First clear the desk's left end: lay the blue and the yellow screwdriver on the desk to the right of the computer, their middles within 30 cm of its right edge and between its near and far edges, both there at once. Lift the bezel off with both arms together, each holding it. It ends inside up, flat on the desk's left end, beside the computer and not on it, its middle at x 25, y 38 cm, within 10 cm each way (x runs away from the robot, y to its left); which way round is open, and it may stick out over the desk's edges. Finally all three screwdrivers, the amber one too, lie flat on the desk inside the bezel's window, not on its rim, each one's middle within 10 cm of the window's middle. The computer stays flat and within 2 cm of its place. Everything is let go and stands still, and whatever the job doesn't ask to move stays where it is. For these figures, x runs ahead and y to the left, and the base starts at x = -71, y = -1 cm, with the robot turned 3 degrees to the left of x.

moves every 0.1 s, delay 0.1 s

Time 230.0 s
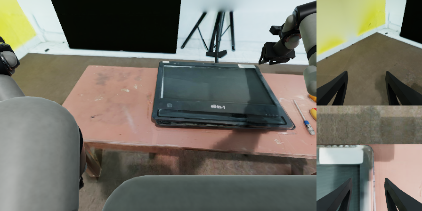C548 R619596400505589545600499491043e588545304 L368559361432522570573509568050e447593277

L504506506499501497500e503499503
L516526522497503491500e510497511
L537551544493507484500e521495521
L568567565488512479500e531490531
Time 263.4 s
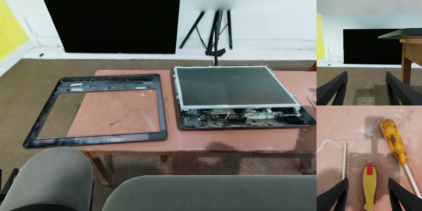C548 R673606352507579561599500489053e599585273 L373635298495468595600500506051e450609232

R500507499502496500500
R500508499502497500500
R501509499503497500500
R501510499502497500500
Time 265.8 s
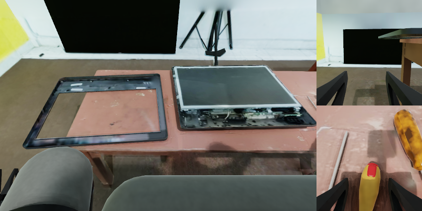C548 R673619353497570571600500504053e597589269 L373635298495468595600500506051e450609232

R499507500
R500507500
R500508499
R500500500
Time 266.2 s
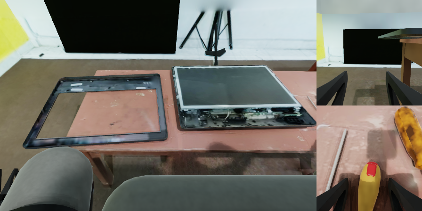C548 R673620353497570571600500505053e597589270 L373635298495468595600500506051e450609232

R500500500500500500500
hold
hold
R499501500500500500460
R499501500500500500460
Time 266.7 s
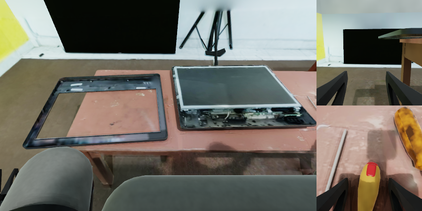C548 R674620355497570572600500505046e598589272 L374634300495468595600500506051e451608234

R499502500499500500461
R500503499499500500478
R501501499500500500478
R501500500500500500478
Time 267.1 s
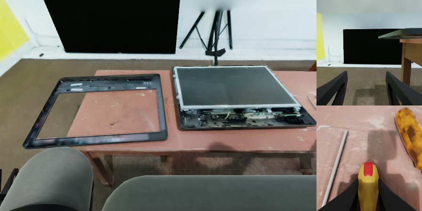C548 R673620353497570572600500505023e597589269 L373635298495468595600500506051e450609232

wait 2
R500502499
R500502499
R500502499
hold
R500491499499500499490
R500481500498500499490
R501466500
R501454501
R502443503
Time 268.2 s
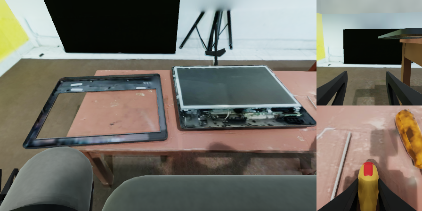C548 R672613352496571570600502504023e599587269 L373635298495468595600500506051e450609232

R502442502
R502447501
R501451501e520479493
R500458502e520479491
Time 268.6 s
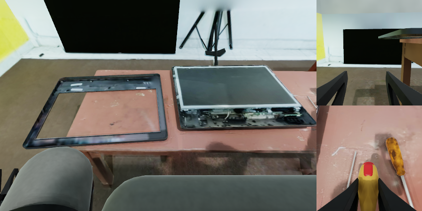C548 R673595353496571571600502504023e603583270 L373635298495468595600500506051e450609232

R501463501
R501476500
R497483502
R497489502e507492494
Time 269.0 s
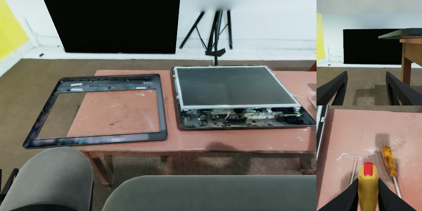C548 R674585352497571570600501503023e608577268 L373635298495468595600500506051e450609232

R498493501e506494494
R500496500
R500498500
R500497500
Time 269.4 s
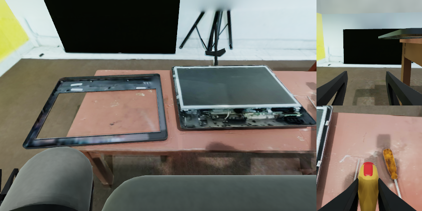C548 R673582353496570571600501505023e610576267 L373635298495468595600500506051e450609232

R500497500
R500497500
R500497500
R500497500
R500497501
R500498501
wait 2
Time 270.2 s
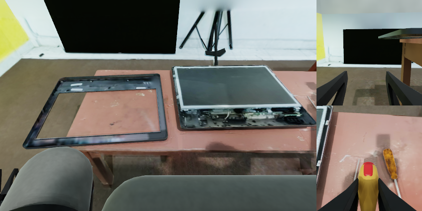C548 R673582353496571571600501505023e610575267 L373635298495468595600500506051e450609232

hold
R497501503500499500490e499500501
R488505512500497502490e497500505
R475511525501494505490e494501511
R460515538503491508490e490502518
R442518550503488511490e485503524
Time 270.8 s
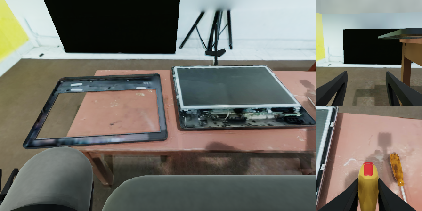C548 R667584362491571570599503511023e609575272 L374634300495468595600500506051e451608234

R425518559503485513490e482501529
R408509566504482514490e478498534
R392499569505479513490e474494537
R375489568506477512490e470491539
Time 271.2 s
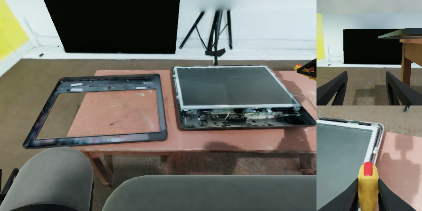C548 R635593385464566566593518532023e601575283 L374634300495468595600500506051e451608234

R359478562506474511490e465487540
R347467551506472509490e461481541
R405472528505483506490e476487524
R401467519506482504490e474484523
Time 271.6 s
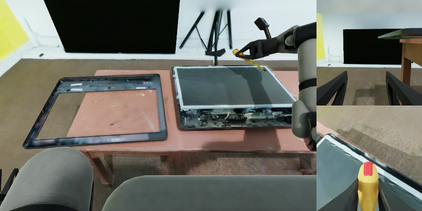C548 R578587407435556551573527563023e588571298 L374634300494468595600500506051e451608234

R375464512505477501490e466476527
R394471506504480502490e471482521
R392459496506480503490e469479519
R381460485506478498490e464471519
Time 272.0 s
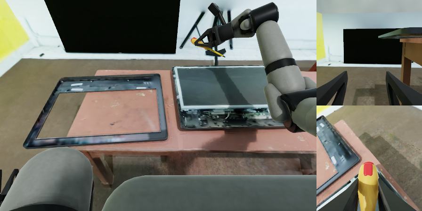C548 R537577410423553534553525581023e576564307 L374635299494469595600500506051e451608234

R402472483504481499490e471479514
R404466474506481499490e469478512
R401470465507480495490e466470511
R377473445506474493490e455466510
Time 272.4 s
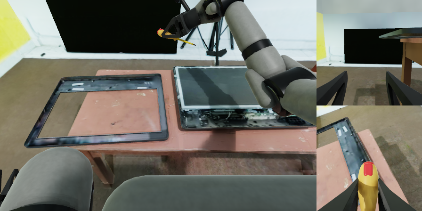C547 R497565402420557518532517593023e564553312 L373633300495469595600500505051e450606234

R389473440507476493490e456467506
R412479444508480493490e462470502
R432491450506483493490e469476499
R450497459505487494490e474481498
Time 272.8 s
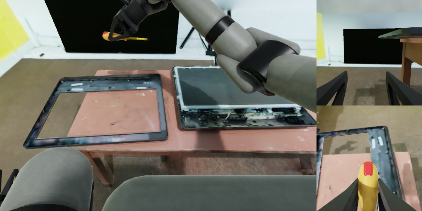C548 R453561374426567496499504600023e549543312 L373635298495469595600500506051e450609232

R465497469504491495490e481486497
R479496481502495498490e488490498
R490496492e494495499
R497498498
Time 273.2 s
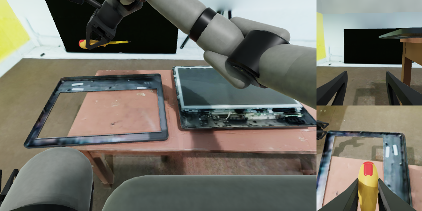C547 R443558368429570493491501600023e543537313 L373633300495469595600500506051e450606234

hold
R498498499
R498498499
R498498499
R498498499
R498498499
R498498499
R498498499
R498498499
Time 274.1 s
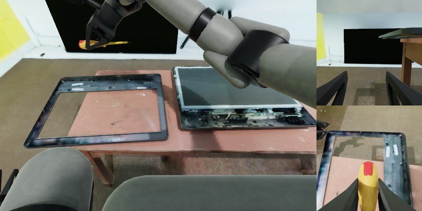C547 R443559368429570493491501600023e542537313 L373633300495469595600500506051e450606234

R498499499
hold
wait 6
R500512500
R500526499
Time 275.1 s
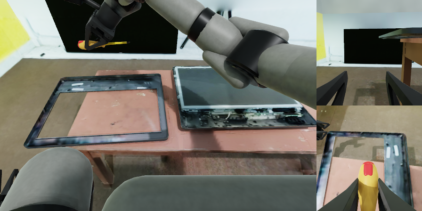C547 R443559368429570493491501600023e542537313 L373633300495469595600500506051e450606234

R502537499
R502540499
R502529500
R503530501
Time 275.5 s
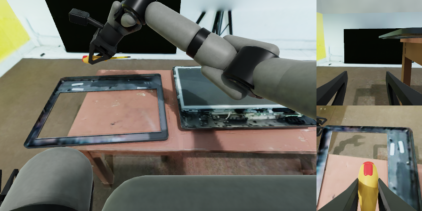C547 R442572367429570492491502600023e543544313 L373633300495469595600500506051e450606234

R503533501
R503532500
R504533500
R503535502
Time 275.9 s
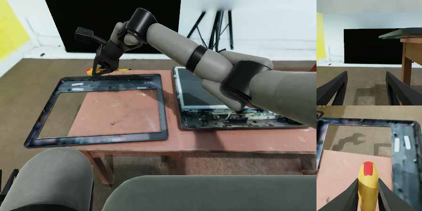C547 R441583366428569492489501599023e544551312 L373633300495469595600500506051e450606234

R503533501
R503535500
R502535500
R503531502
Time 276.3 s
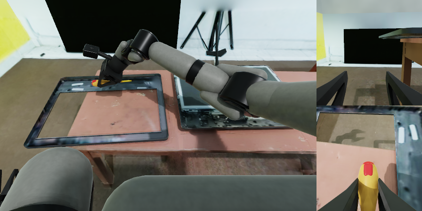C547 R443599367429570493491501600023e544557310 L373633300495469595600500506051e450606234

R501530499
R498528498
R498525498
R499523498
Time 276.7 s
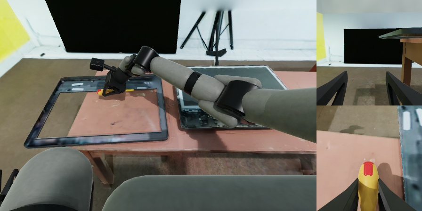C547 R443611367429570492491501600023e543561309 L373633300495469595600500506051e450606234

R499516500
R499511499
R499508499
R499507500
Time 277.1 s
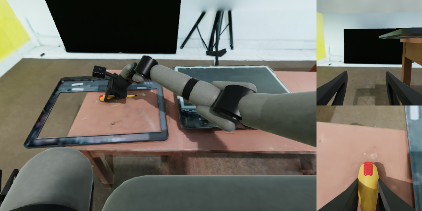C547 R443616367429570492491501600023e542563308 L373633300495469595600500506051e450606234

R499506500
R499503500
R500501500501500500522
R500500501501500500522
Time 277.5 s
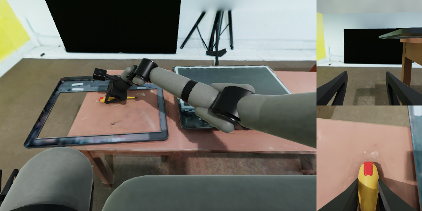C547 R443618367429570492491502600024e541563308 L373633300495469595600500506051e450606234

R500500501501500500519
hold
hold
hold
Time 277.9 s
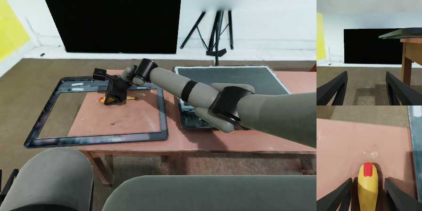C547 R443618367429570493490501600043e541563308 L373633300495469595600500506051e450606234

hold
R500490500
R501480500
R500466499
R501458500
R503457500
R503458500
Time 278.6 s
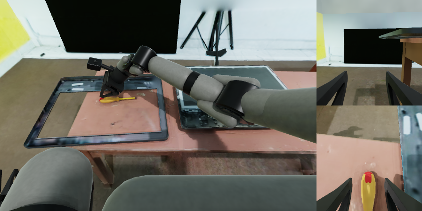C547 R442603366429570493490500599043e543559310 L373633300495469595600500506051e450606234

R503462501
R503466502
R503477501
R503485500
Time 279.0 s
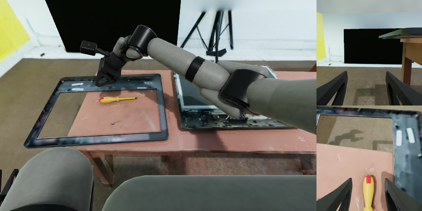C547 R442590367429570494490499599043e544554311 L373633300495469595600500506051e450606234

R503493499
R503496500
R503497500
R503497500
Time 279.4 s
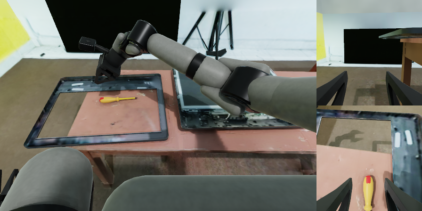C547 R442589367429570494490499600043e544553312 L373633300495469595600500506051e450606234

R503497500
R502497500
R502496500
R502497500
R502498500
R501498500
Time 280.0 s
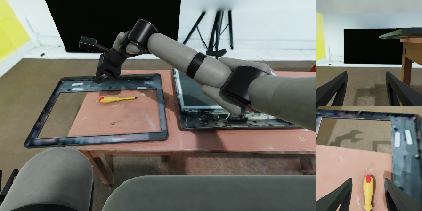C547 R442589367429570493490500600043e545553312 L373633300495469595600500506051e450606234

R501498500
R501498500
R501498500
R501498500
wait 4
R506502501500500498500e503496501
R520507504500501494500e510490502
R542513509500504488500e521481503
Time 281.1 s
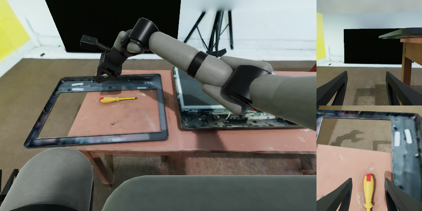C547 R445589368431572493491501600043e548550312 L373633300495469595600500506051e450606234

R565518514499506482500e530472502
R587514520500510478500e538461500
R607504523499514476500e544452494
R622492522499518476500e547444487
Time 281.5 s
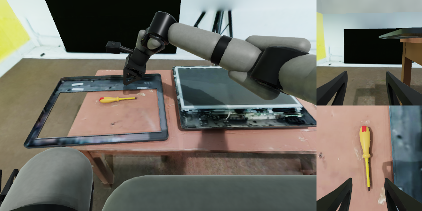C547 R478595373453588497504506600043e561536311 L373633300495469595600500506051e450606234

R633478518499522477500e548439478
R636465508499525480500e546438468
R630455498499526484500e542440460
R618451488500527488500e536447455
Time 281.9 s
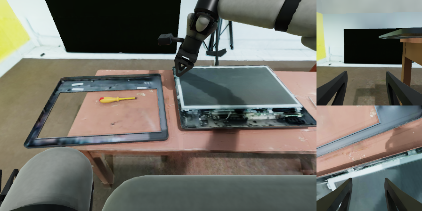C547 R525587375477597502534506594043e576517303 L373633300495469595600500506051e450606234

R600453479500525492500e530456454
R579459475500521495500e523466457
R557469478500517497500e516476466
R532482485500510499500e509487479
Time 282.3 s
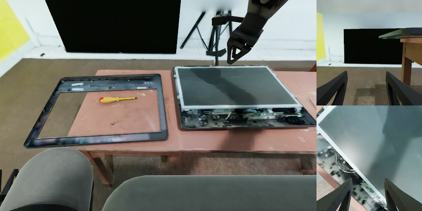C547 R563569367488599507564503577043e588500286 L373633300495469595600500506051e450606234

R513494493500503499500e504495491
R503503497
R501505498
R501504499
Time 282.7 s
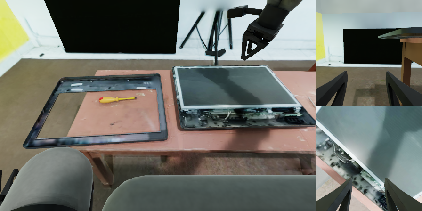C548 R569567365488599508568502573043e591499281 L374635300495469595600500506051e451608234

R501504499
R501504499
R501504499
R501503499
hold
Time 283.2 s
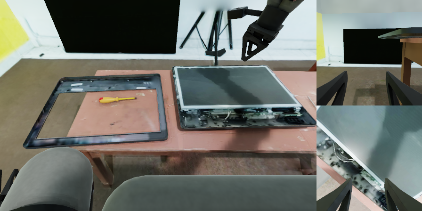C548 R570568364489599508568502573043e591500282 L374635300495469595600500506051e451608234

hold
hold
R507505502500502502500e504503499
R528518504502508506500e516511496
R558535505504518511500e530521490
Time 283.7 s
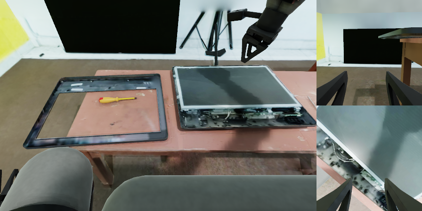C548 R571571364488599507569503572043e593501281 L374635300495469595600500506051e451608234

R594549500506528513500e540528480
R622557489507537511500e541530472
R638558471507542505500e538527466
R642550454507542499500e531521463
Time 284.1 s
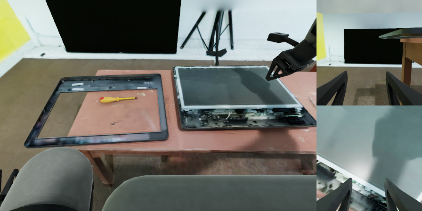C547 R606589363479595523591510541043e605509274 L373633300495469595600500506051e450606234

R634537442507539494500e522512464
R612522441504533492500e514505470
R571509458502521493500e507501482
R530499485502508497500e503499492
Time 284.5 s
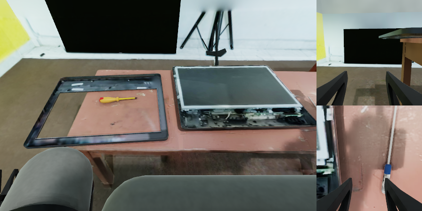C547 R655603340501594535600501493043e613515262 L373633300495469595600500505051e450606234

R506496500
R500496504
R500497503
R500496503
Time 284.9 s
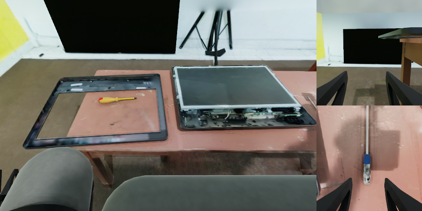C548 R661605338505593535599499489043e615517260 L374635300495469595600500506051e451608234

R501496503
R501496503
R501496503
R501496503
R501496503
R501497502
R501497502
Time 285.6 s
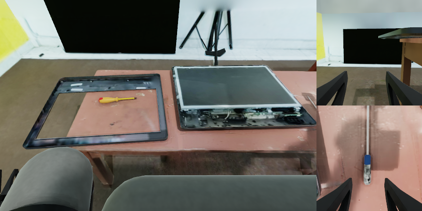C548 R661605338504593536599500489043e615517260 L374635300495469595600500506051e451608234

R501497502
R501497502
R501497502
R501497502
R501497501
R501498501
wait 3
R500501501
R499505501
R499506501
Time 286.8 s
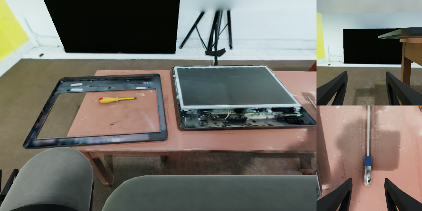C548 R660605339504593537599500489043e615517260 L374635300495469595600500506051e451608234

R499507501
R498507502500501500500
R499507501
R501507501500501499495
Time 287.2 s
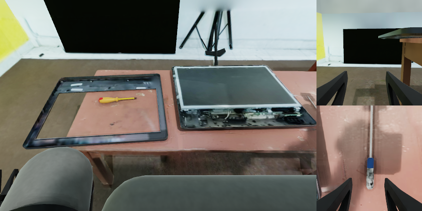C548 R659607340503593537599501490043e615518261 L374635300495469595600500506051e451608234

R501508500500501499495
R500507500
R500507500
R501508501
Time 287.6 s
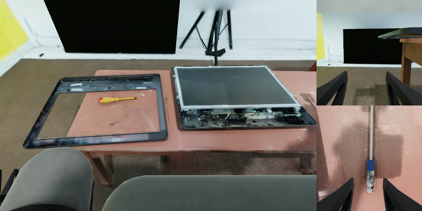C548 R659610340504593537599500489038e616519262 L374635300495469595600500506051e451608234

R501508500
R500508500
R500507500
R501507500
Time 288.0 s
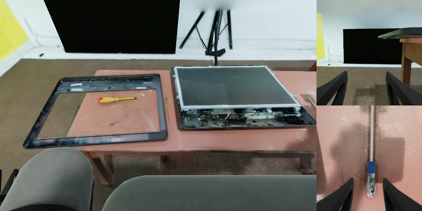C548 R659613341504593537599500489038e616521263 L374635300495469595600500506051e451608234

R501507499
R501508499
R501507499
R501507499
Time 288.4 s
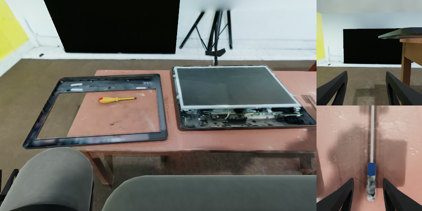C548 R659615340504593537599500489038e616522264 L374635300495469595600500506051e451608234

R501507500
R500507500
R500508500
R501508499
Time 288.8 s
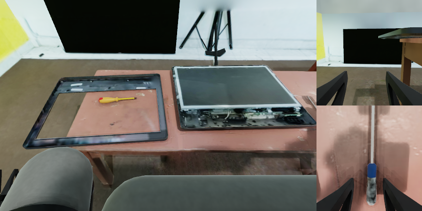C548 R659618341504593537599500489038e616523265 L374635300495469595600500506051e451608234

R501507499
R501506499
R501507500
R501507499
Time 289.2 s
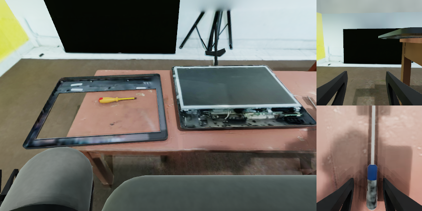C548 R659621340504593537599500489038e616524265 L374635300495469595600500506051e451608234

R501506499
R500500500
hold
hold
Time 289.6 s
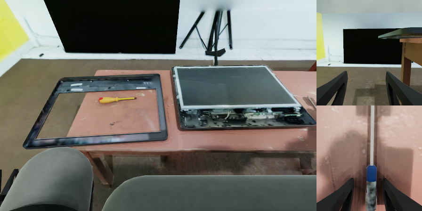C548 R659621341504593537599500489038e616525266 L374635300495469595600500506051e451608234

hold
R500500500500500500462
R500500500500500500462
R499500500500500500478
R499500500500500500489
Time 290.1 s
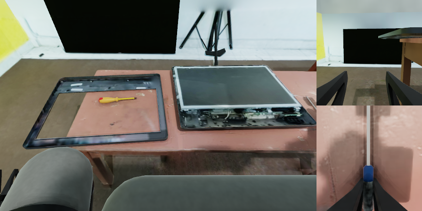C548 R659621341504593537599500489012e616525266 L374635300495469595600500506051e451608234

R500500500500500500489
R501499500500500500489
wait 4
R500490500
R500480500499501500490
R501465500
